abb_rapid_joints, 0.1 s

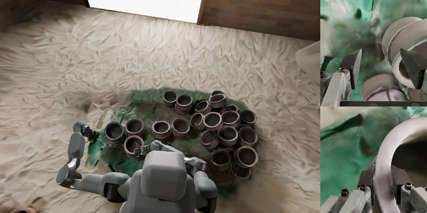R joints -28 85 -45 69 -3 -14 -38, 348 276 173, -3 72 -70, 94 26 23, 20. L joints 48 -24 -16 -68 -156 27 -73, 427 599 268, 15 -6 -99, 97 -20 16, 51. Camera -100 12 1626, 56 4 -83, 9 -100 1
T_ROB_R: MoveAbsJ [-27.7,84.8,-44.8,69.0,-3.2,-13.7,-38.4], vmax, fine, tool0;
T_ROB_R: g_MoveTo 20.0;
T_ROB_L: MoveAbsJ [48.1,-23.7,-16.3,-67.7,-155.9,26.6,-72.7], vmax, fine, tool0;
T_ROB_L: g_MoveTo 51.5;

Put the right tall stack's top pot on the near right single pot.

T_ROB_R: MoveAbsJ [-27.8,85.1,-45.1,68.1,-3.3,-13.4,-38.2], vmax, fine, tool0;
T_ROB_R: g_MoveTo 0.0;
T_ROB_L: g_MoveTo 52.0;
